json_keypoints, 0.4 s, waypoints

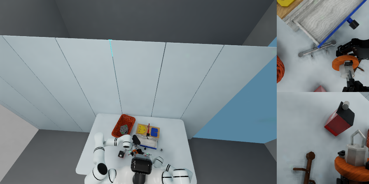R 249 21 56, 36 57 -74, 84 14 52, 30. L 220 75 145, 0 -8 -100, -79 -61 5, 10. Camera -67 14 1340, 68 2 -73, 5 -100 2
{"right": {"points": [205.7, -47.3, 144.7, 228.3, 17.4, 43.0, 270.3, 24.4, 69.1]}, "left": {"points": [219.2, 84.9, 264.2, 207.9, 66.1, 145.3, 231.6, 84.4, 144.0]}}

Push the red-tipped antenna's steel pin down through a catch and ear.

{"right": {"points": [205.5, -47.4, 144.5, 240.4, 19.5, 50.6, 257.7, 22.4, 61.4]}, "left": {"points": [222.5, 78.9, 255.7, 212.9, 64.1, 136.6, 228.9, 76.1, 135.5]}}
